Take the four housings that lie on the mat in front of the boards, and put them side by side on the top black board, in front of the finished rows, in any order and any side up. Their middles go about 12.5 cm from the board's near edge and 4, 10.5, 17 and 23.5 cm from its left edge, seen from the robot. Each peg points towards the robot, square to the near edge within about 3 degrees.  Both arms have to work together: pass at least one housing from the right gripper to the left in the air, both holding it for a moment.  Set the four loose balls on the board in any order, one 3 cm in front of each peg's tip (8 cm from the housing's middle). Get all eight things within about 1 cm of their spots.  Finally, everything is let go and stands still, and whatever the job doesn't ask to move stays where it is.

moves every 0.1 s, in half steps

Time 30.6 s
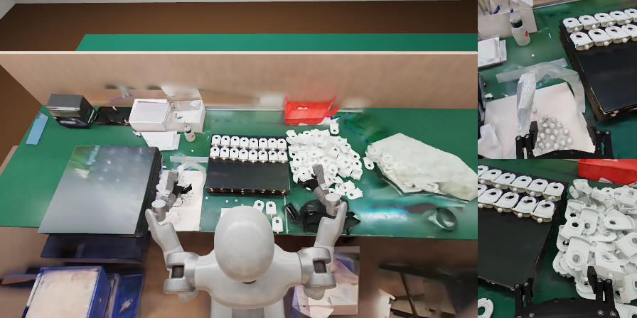C560 R580792389478557579596496529071e575788267 L417796384519560578597501475071e430789266

Le475494487
Le447486476
L498506495e436480470
L499506496e436476472
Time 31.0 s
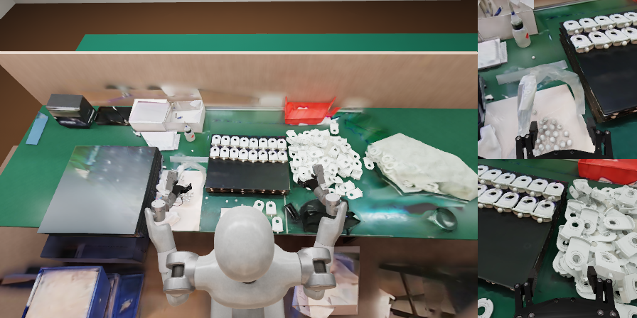C560 R580792389478557579596496529071e575788267 L417796385520559579597500476071e421786262

L499506496e437472474
L499506496e438468477
L499506496e439464479
L499506496e441462482
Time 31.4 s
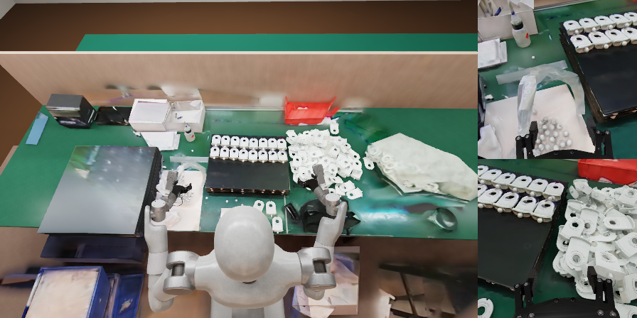C560 R580792389478557579596496529071e575788267 L417795385520559579597500476071e409780258

L499508496e442458484
L499508497e455466489
L497508497
L499506497
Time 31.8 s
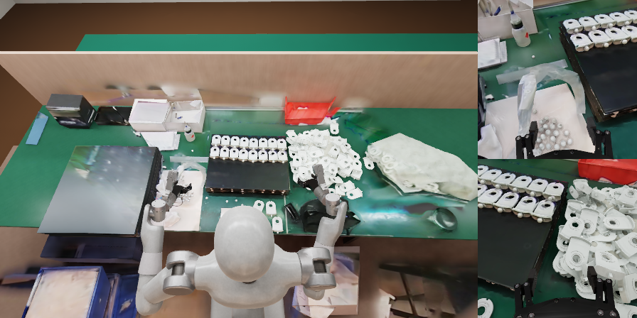C560 R580792389478557579596496529071e576788267 L417796385519559578597501475071e401774256

L501504498
L501504498
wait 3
Re527492490
Re553482480
R503506497e565474476
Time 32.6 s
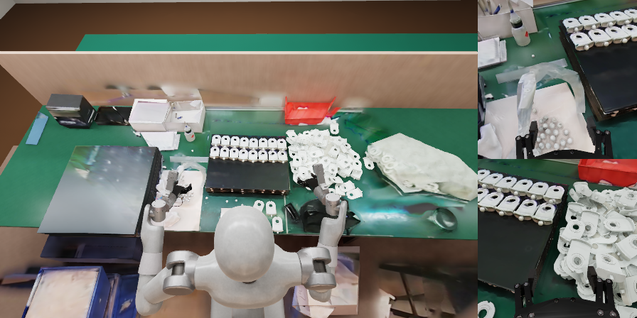C560 R579791390478556580596497529071e580786265 L417796384519560578597501475071e401774256

R504506495e565470476
R504506495e564466480
R504506495e563462481
R503506497e563460483
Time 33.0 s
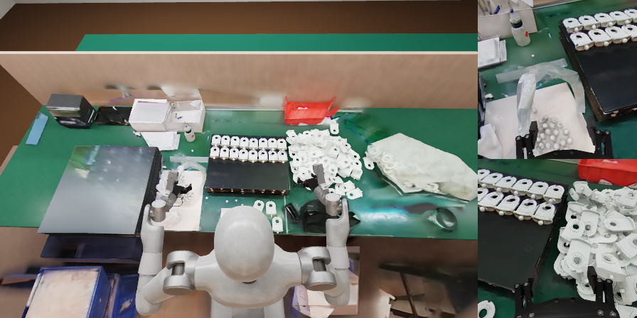C560 R579791389478556580596498529071e593780261 L417796384519560578597501475071e401774256

R503506497e560456486
R503506497e558454490
R506506496e556450492
R506508496e554448495
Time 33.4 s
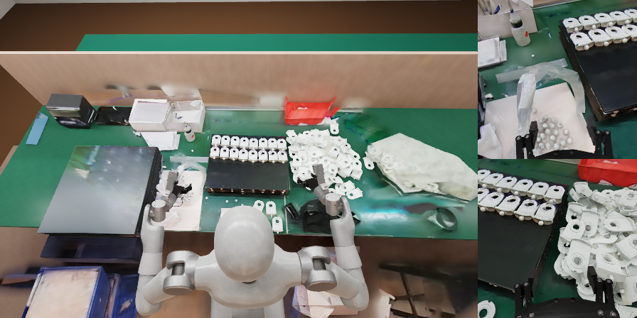C560 R579791389478556580596497529071e606769259 L417796384519560578597501475071e401774256

R505508498e551444498
R503508497e550442502
R503506497e546440503
R503506497e542440506
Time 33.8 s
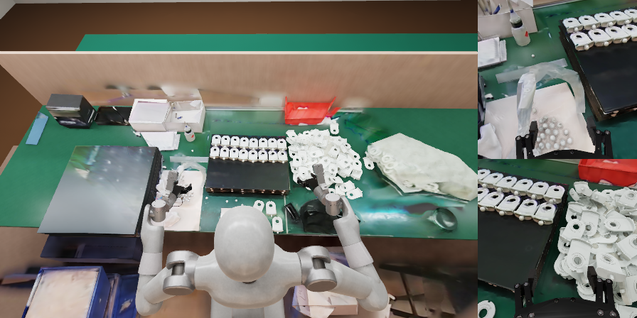C560 R579791389478556580596497529071e615758260 L417796384519560578597501475071e401774256

R505506498e539438509
R505506498e537434510
R503508497e533436513
R503508497
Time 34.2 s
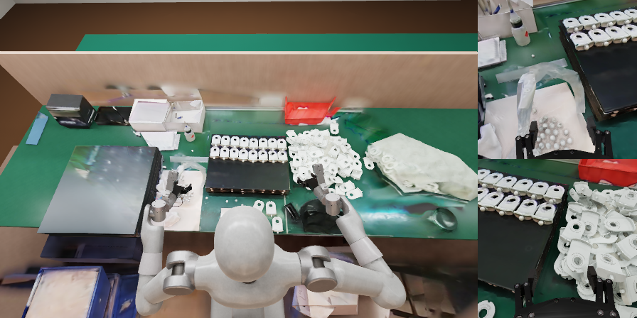C560 R579791389478556580596497529071e622747262 L417796384519560578597501475071e401774256

R503506497
R503502499
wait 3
L528504493496502501500
L555510487493502502500
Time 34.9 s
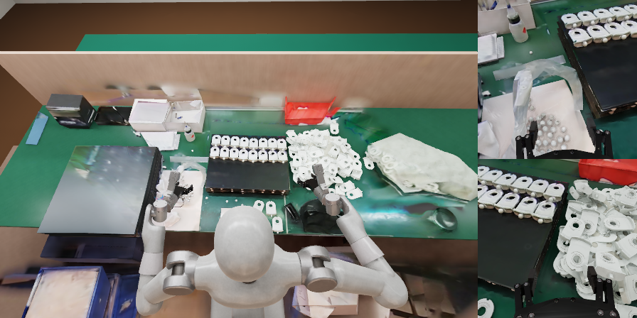C560 R579791389478557579596496529071e623745262 L419798383519561577597501475071e401774256

L595510482490504503500
L620514475485506506500
L638512473484508503500e548536538
L640510474484508503500e503508552
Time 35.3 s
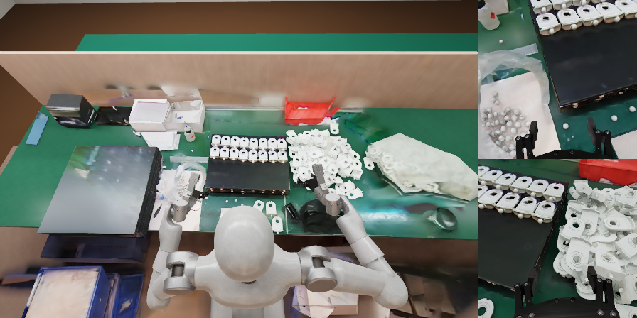C560 R579791389478557579596496529071e623745262 L444802377519571568596500473071e409781262

L638512473486508504500
L638518467482508509500
L652520463480510508500e522506598
L660520464480510510500e557520600
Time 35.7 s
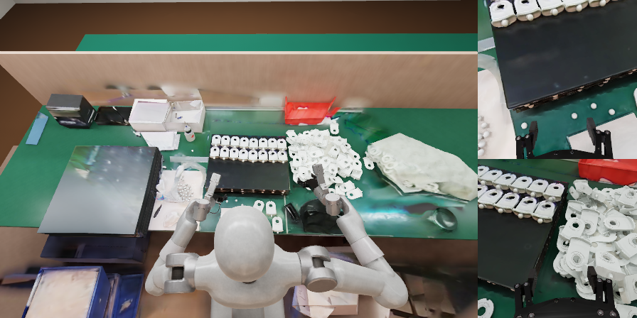C560 R579791389478557579596496529071e623745262 L468806371518579558595500470071e410780276

L662526464480510510500e594530589
L664528465480512508500e506450663
L648540470482510504500
L598564485484506516500e499392682
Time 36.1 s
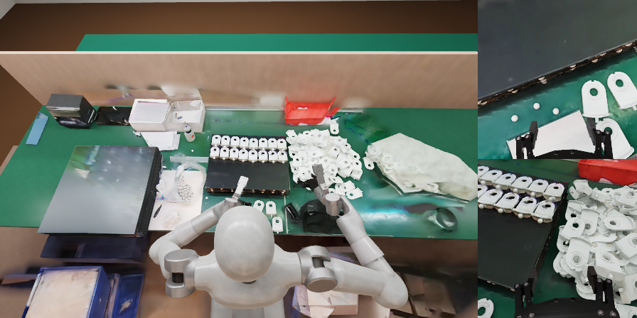C560 R579791389478557579596496529071e623745262 L499815363520588544593496464071e416774302

L594576484486506516500e563450614
L596568486488508511500
L575550485488506504500
L552534490493502502500
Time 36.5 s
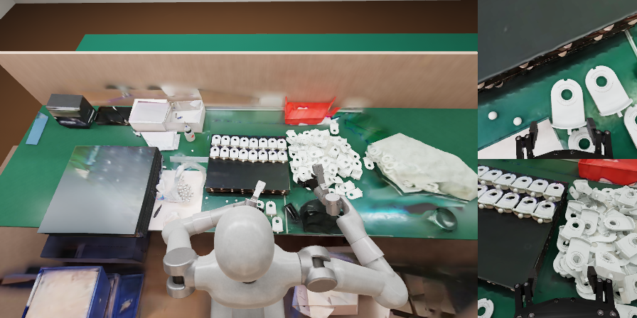C560 R579791389478557579596496529071e623745262 L515828360515592535592499461071e428770316

L526514498e521490518
L511502498e505486516
L500494506
L499498504
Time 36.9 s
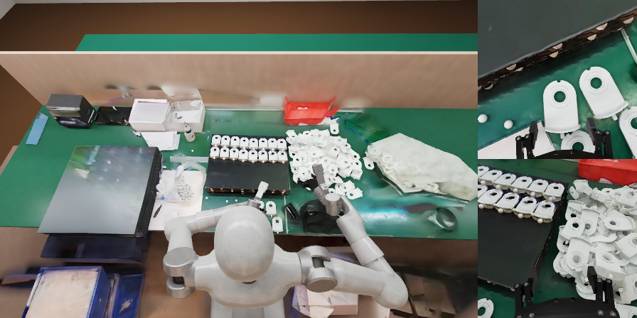C560 R579791389478557579596496529071e623745262 L517829359515593534592499461071e431769318

hold
L501496503
L501496503
L501496503
L501496503
L501496503
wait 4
R486510478490500505500 L506516508
R470518458480500508500 L509532516
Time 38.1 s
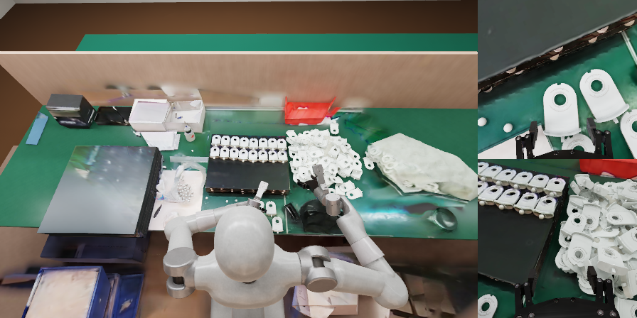C560 R578793386477561576596500529071e623745261 L518831361516592535592499461071e431769318

R445526433470498515500 L505534510
R430532413461498521500 L503528503e504490512
R425534405457498521500 L503526499e502488513
R423536404457498521500 L499520504
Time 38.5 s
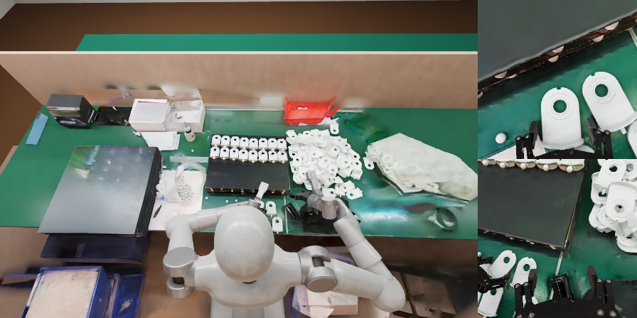C560 R567800370469575558595519526071e621747259 L519836362516593534592499461071e432768319

R423536408460500518500 L499512502501500503489
R425540409461502514500e506490513 L500504500499500502489
R433558418470510494500e506496527 L501502498500502500475
R447578425478516471500 L500502500500500500481e498486512
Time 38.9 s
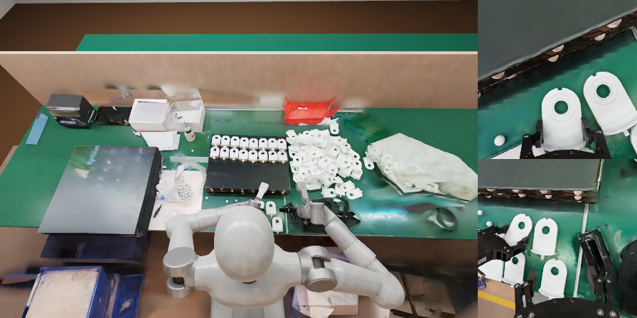C560 R554812351468587536595529513071e621749262 L518837362515593534592500461055e432768319

R440576440486518466500 L498476499500500500488e494478519
R441572455491520463500 L497448501502502501490
R448548472496516475500 L485420512501498496490
R455532483498510487500e514472619 L472406520501492490490
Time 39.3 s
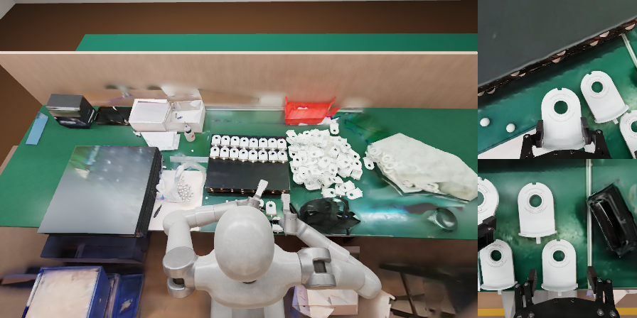C560 R545827339496595530600505497071e610766269 L517828361516593533592498461053e430763323

R487512500501502490500 L446402541502488488490
R511496517505500491500e520462558 L431406548500486487490e423432516
R506494513 L412434572502484494490e425424515
R501496509 L402462589506486502490
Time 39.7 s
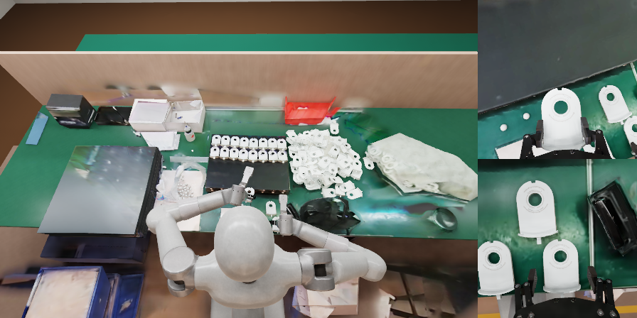C560 R544829338501595530600500495071e614759282 L501810373519592536595492471053e415751325

R499498504 L398488590502486505490
Re506488515 L399494590501484504490
Re507484517 L399496590501484504490e472462501
R500496506 L399494590500484506490e478464503
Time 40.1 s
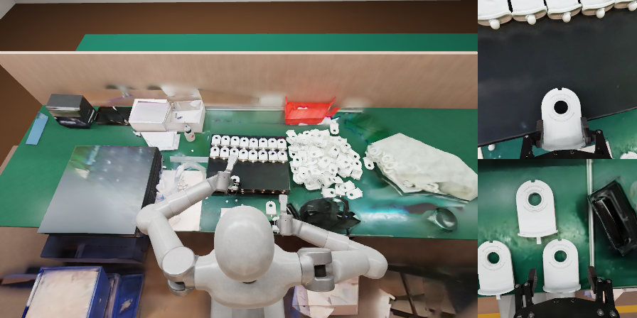C560 R544829338501595530600500495071e615758284 L481809391512592537598495481053e407744324

R498496506 L395494591500484506490
L400496589499486504490
L403496587500486506490
Re505486516 L408494583501486504490
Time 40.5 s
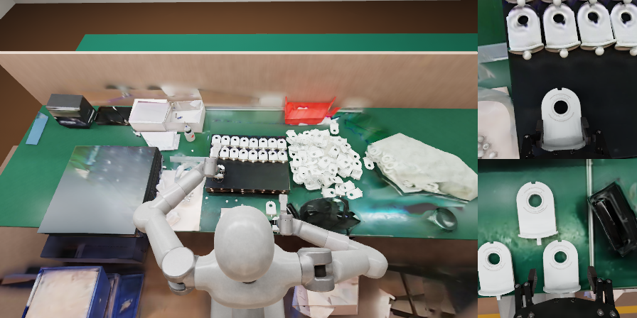C560 R543829338501595530600501495071e615757284 L461809409505593537600498491053e406740325

Re506482519 L435494560501490503490
R502496507 L454496541501492503490
R501498504 L483498519
L496498507
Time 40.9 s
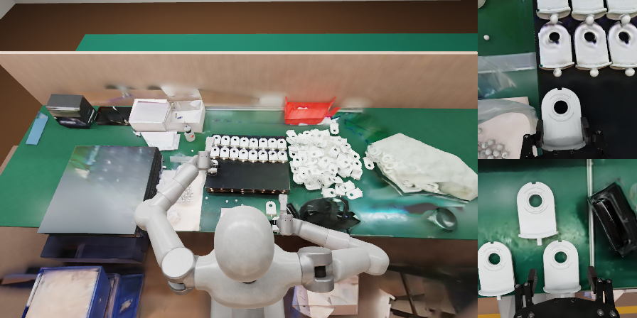C560 R544829339501595531600501495071e616756286 L453808416502593538600500495053e407739326

hold
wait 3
R500514506505500498500 L499512504
R500528513510500495500 L497526508
R497532503505500498500 L499532504
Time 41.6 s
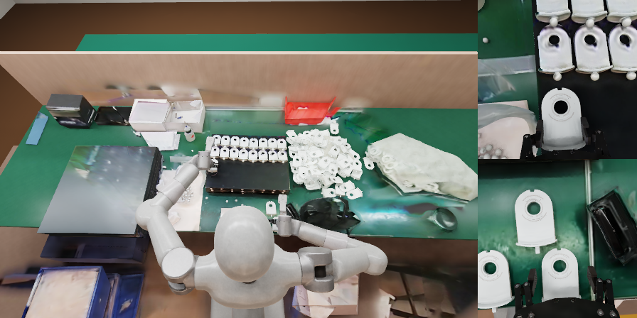C560 R544832341503593535600499495071e615757286 L453810417502592539600500495053e408739327

R497528497 L499532497
R499524497 L499528496
R499522497 L499528496
R498514495500500500489e499496508 L499518496497500501514
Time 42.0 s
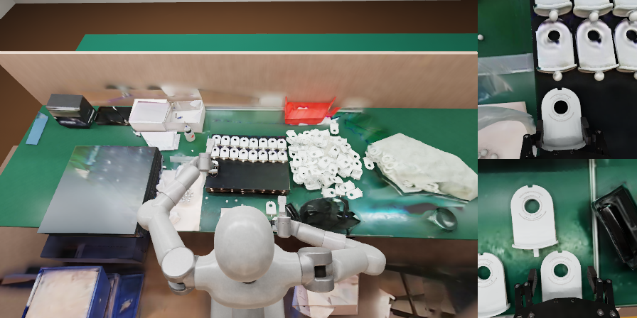C560 R544837341503594535600499495069e614758286 L453815417502592538600500495054e409741327

R499504496500500500489e503492510 L499510496497500501506
R501498503502498501475 L501506496
R499498502500500500481 L499504497
R497472501500500500489 L499478497
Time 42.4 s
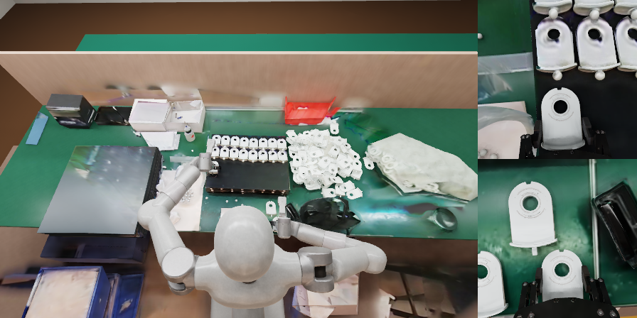C560 R544837341503594535600498495053e614757287 L453815417502592538600500495059e410741327

R493446502501500503490 L499454496
R473434523506496521490 L511440487503500486500
R454436537508494539490 L522446472506500475500
R452442549511494548490 L529468451508500458512
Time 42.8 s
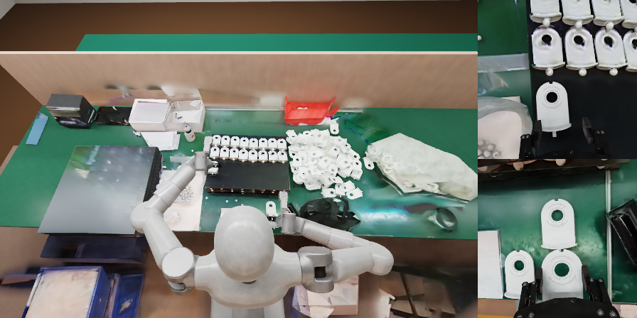C560 R536824345482591538598520499053e619751286 L457804413515590540599486494061e402739322

R445450551510492556490 L543490430509502444512
R449458550510492556490 L539502422510500440508
R454462548508494556490 L542502421510502440500
R451464545508494556490 L540502421508502439500
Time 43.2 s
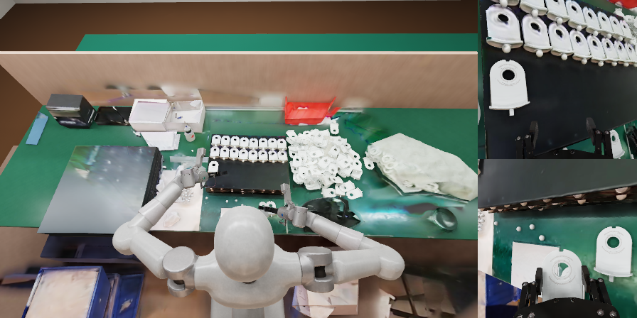C560 R522813356443570542580560508053e622744283 L468800399554570547582444489070e388743304

R450464546508494556490 L537504422508502439500
R447464545508494558490 L537506424508502439500
R445464545508492558490 L539506422508500439500
R442464546510492558490 L542506421507500441500e500542445
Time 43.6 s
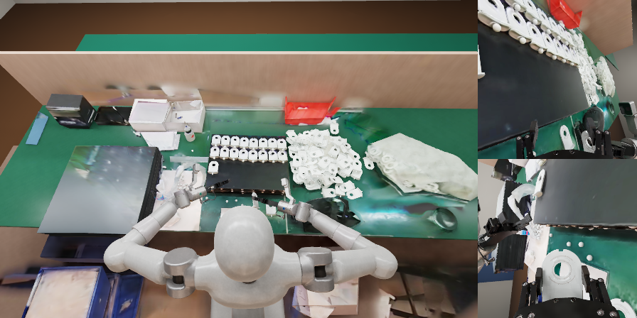C560 R512805364419541542551585516053e620749283 L476798387577538551553417483070e383746291

R439462549509492560490 L543508417507502441500e512552453
R438462546508492558490 L543506424505502441500
R438460546507494553490 L542508426504502444500
R450470536505494540490 L533510441503502459500
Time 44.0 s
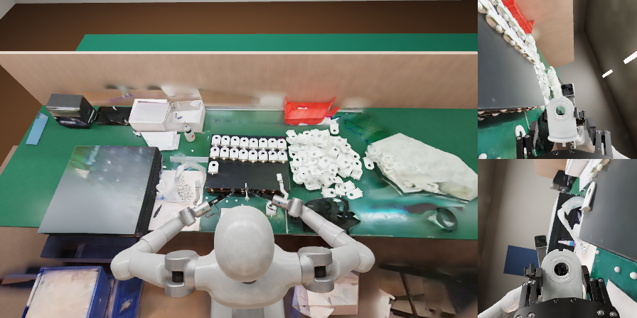C560 R500796374407498538508597525053e607765290 L486796370586495550509404475070e387758284

R462480525504496527490 L526512456501502473500
R480490514502498513490 L511506480500500487500
R490496503 L505508491
L499506497
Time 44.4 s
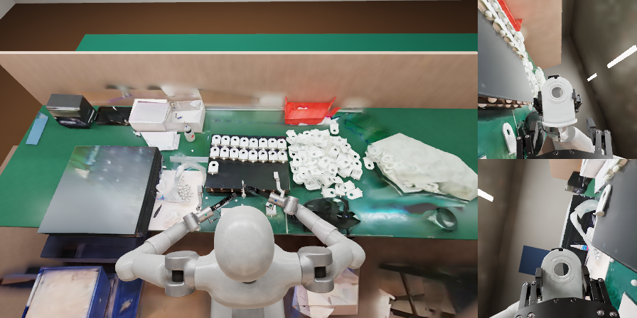C560 R496794377408489537499597526053e602769294 L488797367586487550500403474070e390762283

Re496508494 L499504496
Re496508494 L501504496
L501504496
R497502497 L501504496
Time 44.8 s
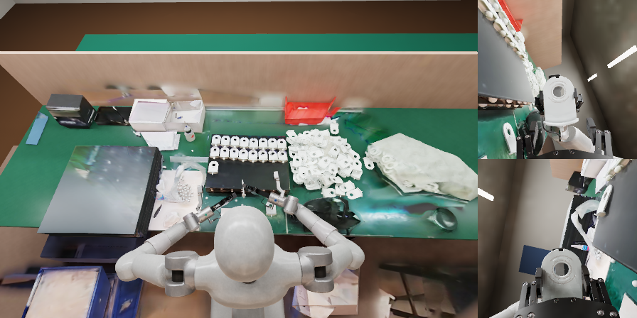C560 R496794377408489536499597526053e601770293 L488797367586487550500403474070e390762283

L501504496
L501504496
hold
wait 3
L514498509
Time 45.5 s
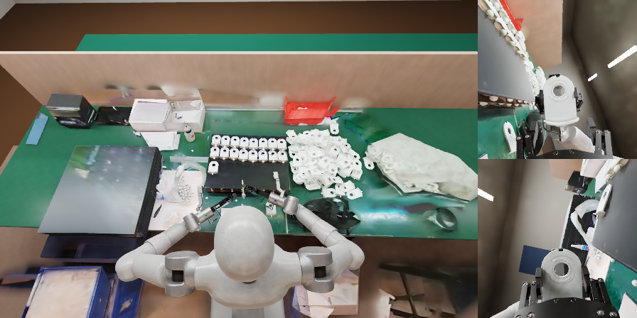C560 R496794377408489536499597526053e601770293 L488797367586487550500403475070e390762283

L530496519498498499500
L537492523
L534490524
L525492521
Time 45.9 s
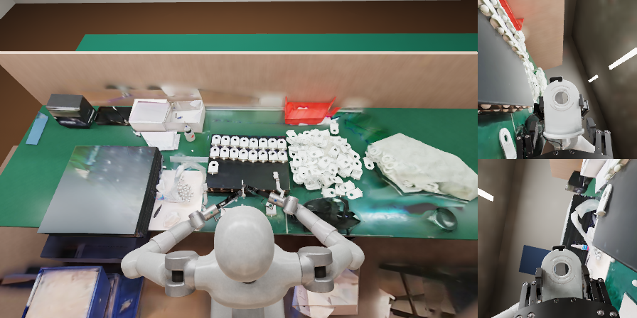C560 R496794377408489536499597526053e601770293 L495797370585487551500403475070e393765286

L518494517
L511496510
L508496507
L502498505500500500472
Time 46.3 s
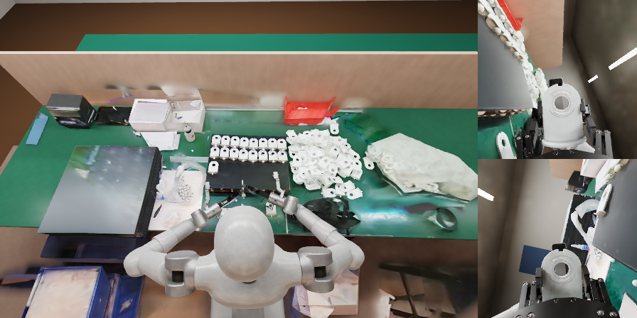C560 R496794377408489536499597526053e601770293 L498796372585487551500403475066e395766287

L501498504500500500472
L499498504500498500482
L499498504500498500490
L499498504500500500490
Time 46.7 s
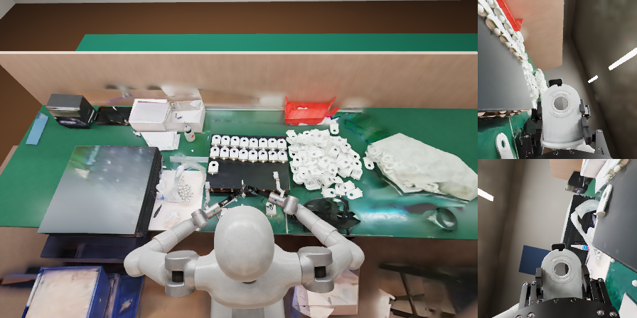C560 R496794377408489537499597526053e601770293 L498796372585487551500403475053e395766287

L499500502499500502490
hold
hold
R500502500500500500519
R500500500500500500519 L497500503
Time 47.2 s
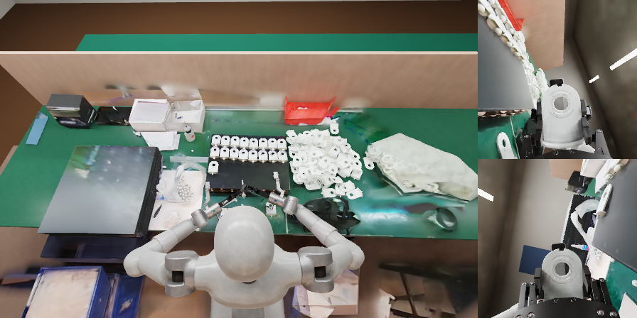C560 R496794377408489536499597526062e602769292 L498796372585488551501403476053e394766287

R524504491499502497513 L478502501500500506490
R548508483499502496500 L462506500500500513490
R567522476500506477500 L459510526495498534490
R571530471499510460500 L466510552493498551490
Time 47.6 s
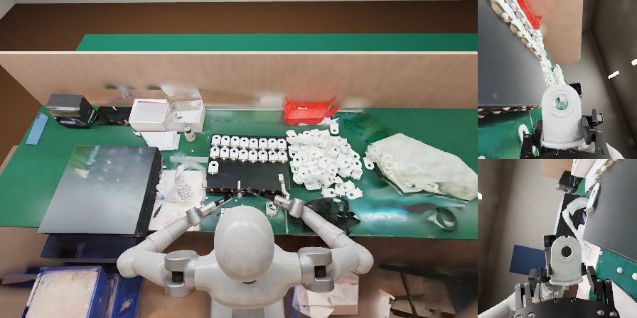C560 R504797373408500539510596525070e609764288 L491801375585507551520404480053e390760287

R570528469498512449500 L465496566495498558490e478460520
R564530467496512444500 L466500569494498561490e490468528
R560526467497512442500 L468496569496498562490
R557528469498514442500 L468496569496498562490
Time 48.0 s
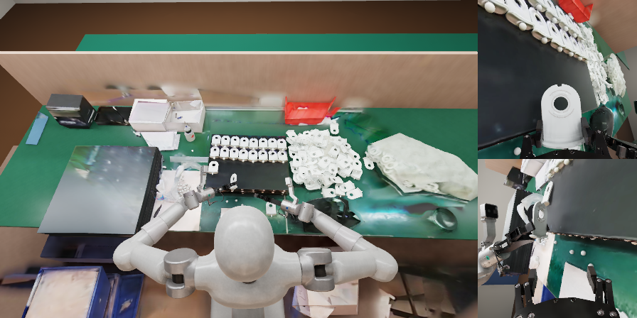C560 R517804367420537547551584520070e620749281 L483805388571549551562423487053e389754295

R552530471498512442500 L472494569494498561490
R550534471497512442500 L475496568494498561490
R544534475498512444500 L476496570494498561490
R539536479500512445500e490524503 L474500569491500563490
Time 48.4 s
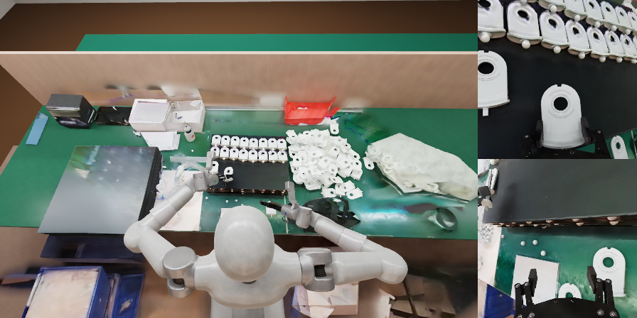C560 R528813361449568552584553512070e623744280 L475807401538580547592460493053e397750311

R531542483500512445500e475554512 L476500570492500561490e584488590
R520550479497512446500 L476500570493498557490e592486582
R512550483496510450500 L486500552495498540490
R506544487497510454500 L491498539497500528490
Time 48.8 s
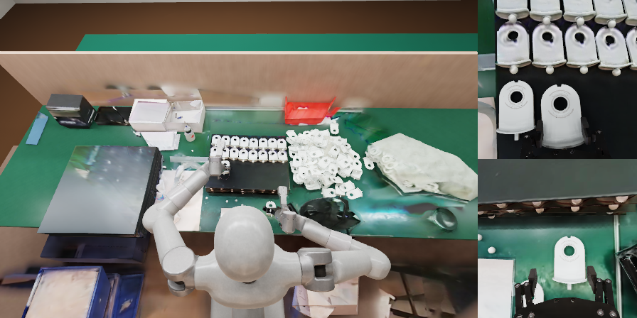C560 R535823357482582554598519504070e616756283 L471808412508590543600493495053e412748325

R506534496499508466500 L494500519497500514490
R499524497499504478500 L502498507
R502512501499502489500
R499504502
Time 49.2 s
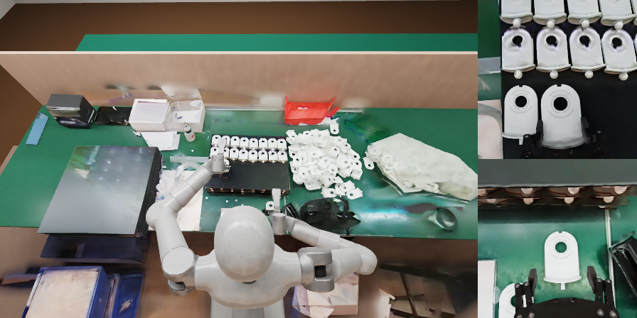C560 R536828356499585553600501500070e609764287 L470808414502591542600500495053e416746328

R503500503
R503500503
R503500503
R503500503
R503500503
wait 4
R499518508 L500514500
R501534517 L501526503
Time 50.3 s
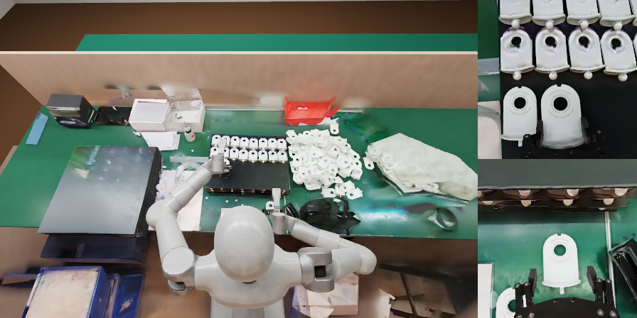C560 R536830357500585553600500500070e608765288 L470809415503591542600499495053e416747328

R501534511 L500532500
R499526504 L501530498
R497524501 L499526497
R498524499 L499524497
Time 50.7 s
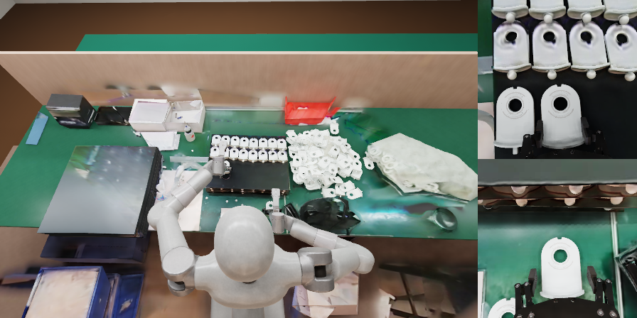C560 R536835359500584554600500500070e607766288 L470814415503591542600499495053e417748328

R499516496497500501490 L499516497500500500514
R498506495497500501490 L499508497500500500506
R499502497500500500475 L499504497
R499502497500500500480
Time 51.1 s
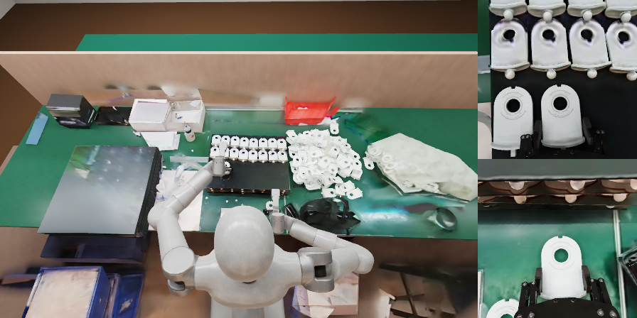C560 R536836359500585553600500500054e607766288 L470816415503591542600499495059e417748327

R499474497500500500488 L498480499
R499446497499500502490 L498456499
R482414515502500507490 L489444490502502501500
R471400528503502510490 L479446476502504501500
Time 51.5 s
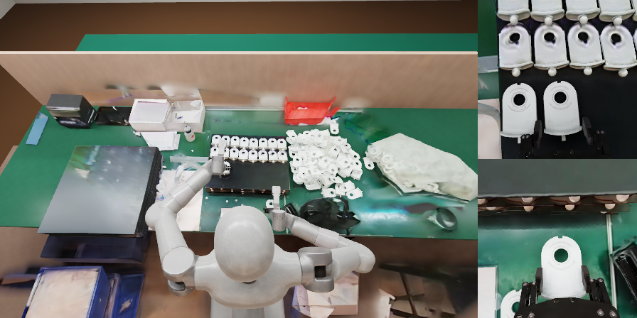C560 R535825359499586552600502499053e607764291 L469808412503591542600500494059e413746326

R448396552504502512490 L455478445500508500465
R431402567502500513490 L439502420500512500465
R416432592504500508490 L426522401497514501477e400490422
R422450623510500495490 L425522396498514499494e404484410
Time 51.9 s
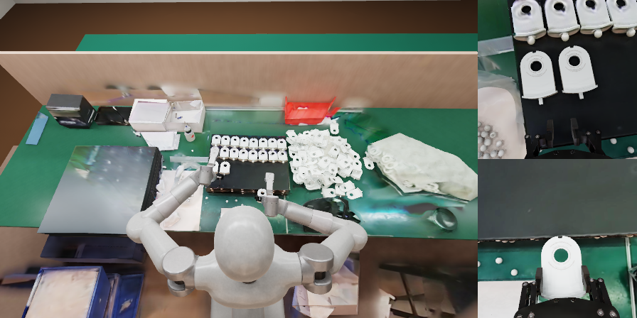C560 R521812372494586550600508497053e600757311 L458808396507591541599499484025e397744314

R408468621508500494490e403450623 L423536398499514502500
R402476614506502496490e391466598 L426548401499516502500
R402482608504500495490 L444572424497516501500
R401486604502500494490 L455596445495514502500
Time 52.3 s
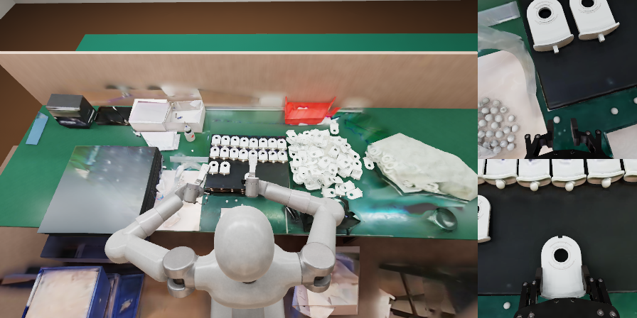C560 R503809395499585553600504496053e579750330 L445819380512591541596500472025e384742298

R406490597 L474582464496508501500
R408490591501500496490e374458542 L480558478497504501500
R431492567e402458528 L491528490
R452486549503500497490 L494512494
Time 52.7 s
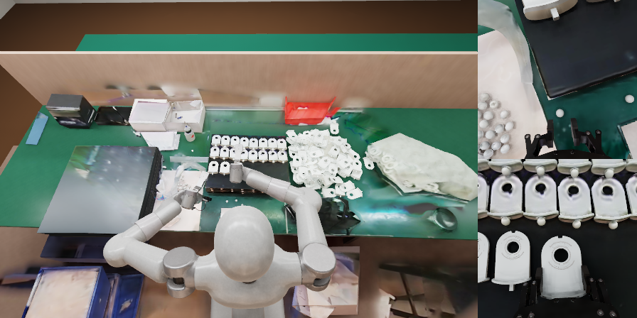C560 R489808410501585553600501496053e558744337 L442828376513591539595500469025e383743295

R477496524 L497502497
R490498505 L497502497
hold
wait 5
R501512504 L503520510
